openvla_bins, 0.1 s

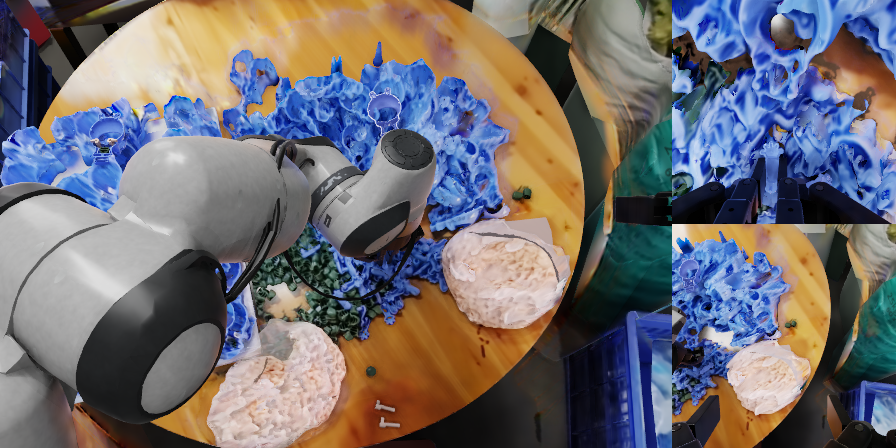R 366 -19 628, -3 -4 100, 100 -3 3, 88. L 86 62 1003, -1 45 89, 94 -31 16, 13. Camera 965, 0 -44 -90

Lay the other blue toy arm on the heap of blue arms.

128 128 128 128 128 128 255 128 128 128 128 128 128 0
